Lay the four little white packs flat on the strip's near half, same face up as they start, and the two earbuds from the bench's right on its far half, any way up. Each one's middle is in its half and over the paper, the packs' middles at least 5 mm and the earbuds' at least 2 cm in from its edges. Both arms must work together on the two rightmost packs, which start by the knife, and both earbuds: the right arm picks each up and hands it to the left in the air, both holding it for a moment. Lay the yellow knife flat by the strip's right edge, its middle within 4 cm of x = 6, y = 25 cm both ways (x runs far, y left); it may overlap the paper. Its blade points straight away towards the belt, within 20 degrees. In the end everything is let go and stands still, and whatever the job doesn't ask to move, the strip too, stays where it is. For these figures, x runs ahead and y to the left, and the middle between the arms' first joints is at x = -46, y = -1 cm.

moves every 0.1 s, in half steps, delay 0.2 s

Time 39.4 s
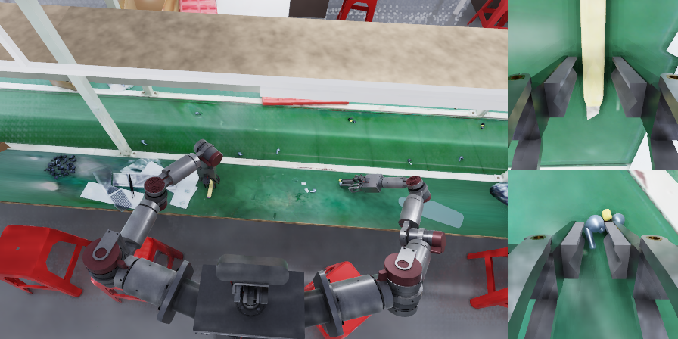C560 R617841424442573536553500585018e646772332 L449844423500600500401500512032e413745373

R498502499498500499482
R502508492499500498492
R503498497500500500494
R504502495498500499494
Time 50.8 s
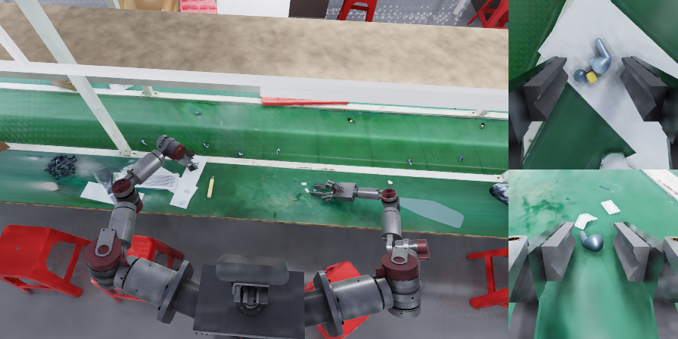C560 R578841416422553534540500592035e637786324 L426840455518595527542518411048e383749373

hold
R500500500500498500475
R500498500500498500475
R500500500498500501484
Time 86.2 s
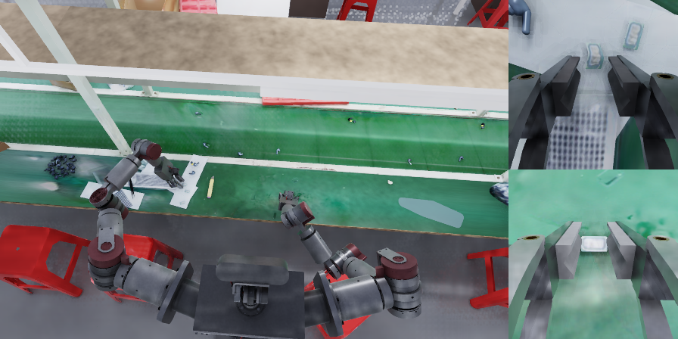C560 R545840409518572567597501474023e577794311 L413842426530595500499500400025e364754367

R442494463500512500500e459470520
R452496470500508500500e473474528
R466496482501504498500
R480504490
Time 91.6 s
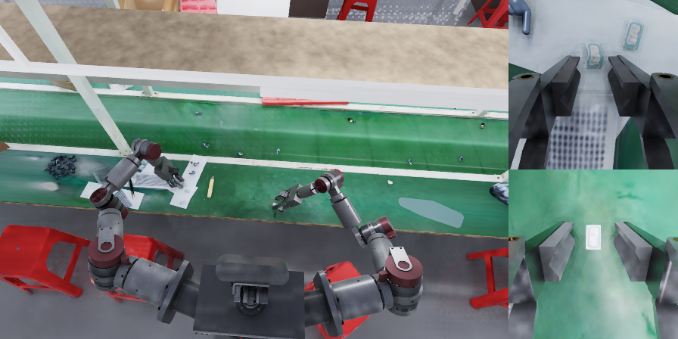C560 R529842398456588517536500593037e609783338 L413842426530595500499500400025e364754367

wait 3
R500502500
R500504500
hold
hold
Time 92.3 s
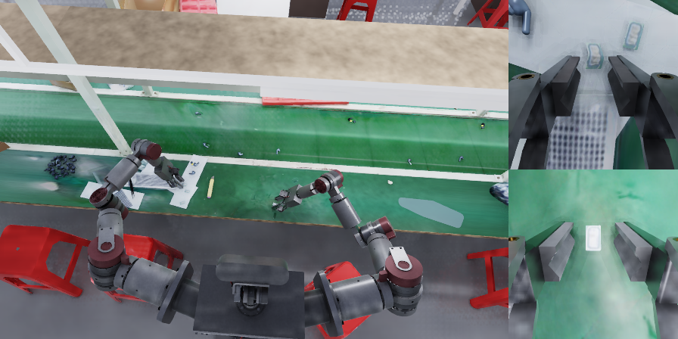C560 R529842398455588517536500593036e609784337 L413842426530595500499500400025e364754367

R500498500
R500496500
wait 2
R500500500500500500472
R500500500500500500472e493504494
R501500498500500500482e493504494
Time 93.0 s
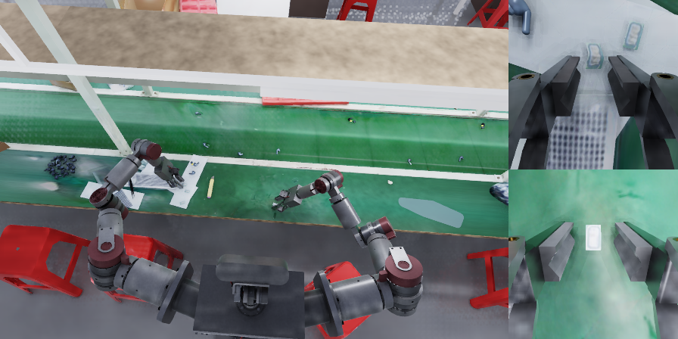C560 R529842398456588517536500593027e608784337 L413842426530595500499500400025e364754367

hold
hold
hold
R500500500500500500504
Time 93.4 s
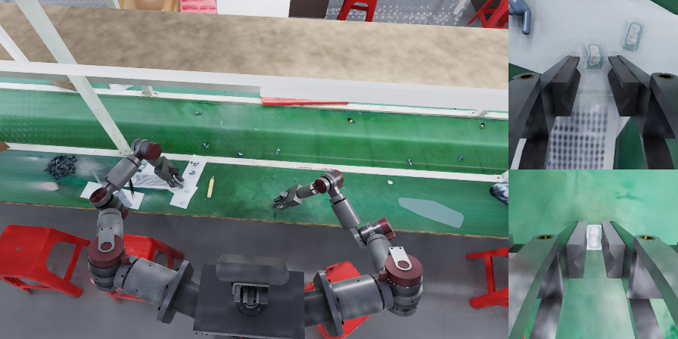C560 R529842398455588517536500593013e608784337 L413842426530595500499500400025e364754367

hold
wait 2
R500500500502500509500 L500484500
R502500501504500516500 L500468500
R506504500507502521500 L509444498
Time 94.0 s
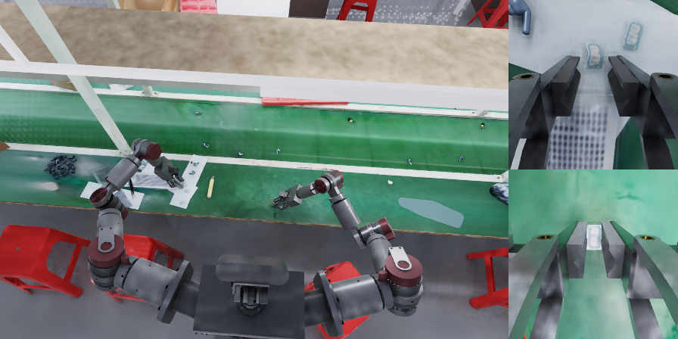C560 R529842398453587517535500594013e609786335 L413841425530596499499500400025e364753367

R506504500508502523500 L521424498502502499500
R507506496508502523500 L561446490508510492500
R507506498508502523500 L597476480512514489500
R507508498508502523500 L614494472512516487500
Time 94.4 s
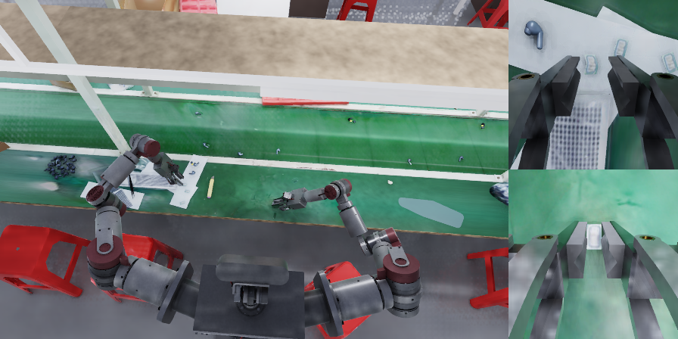C560 R529842398440576523535500594013e616791327 L418829425532595502496503400025e363751367

R505506495507502525500 L619500469512518487500
R507508496505502520500 L623502468512518487500
R507510496502502515500 L626502467512518487500
R502496499502500507500 L624504466512518487500
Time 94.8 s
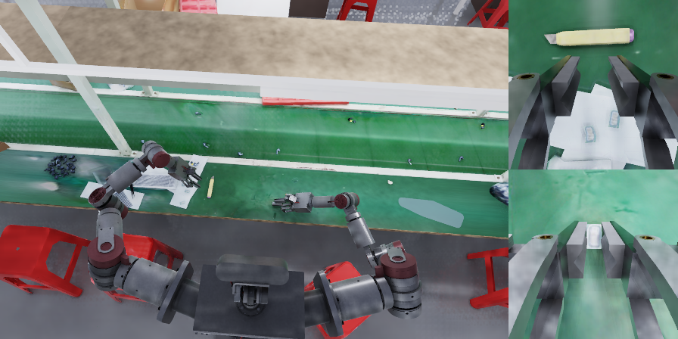C560 R529841398427563528536500593013e621795318 L443828419541591505485512402025e365754367

R502484499 L623502468512518487500
R495468503504500499500 L626502467512518487500
R484456506508500500500 L626502467512518487500e556536499
R459464511519498499500 L617502469512516487500e557534497
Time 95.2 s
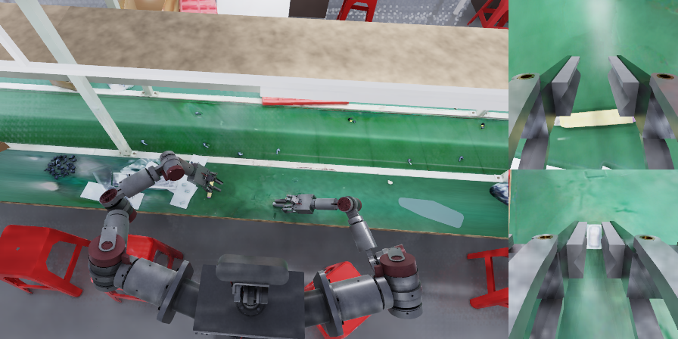C560 R530840397426561528536500593013e622796315 L466828413550587508476522405025e372759367

R441472517528498497500 L615502468510514488500
R427480515530498498500 L592506474507512491500
R425486514532496499500 L574508479506508493500
R437488511525496499500 L550510485
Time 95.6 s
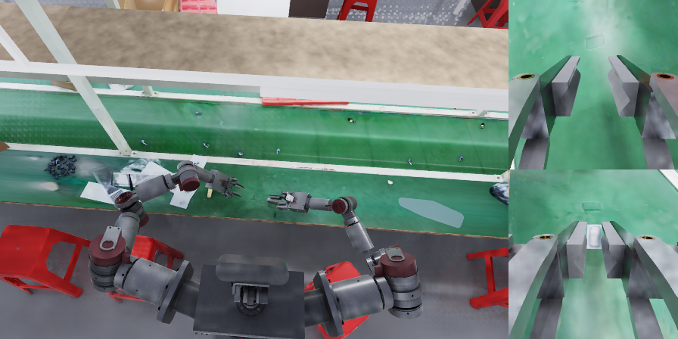C560 R519832401427556538535483592013e618798315 L492828406559581508468532411025e384764367

R450490509519498499500 L532510490
R467494507515500500500 L516506494
R479496502508500500500 L507500498
R491500502
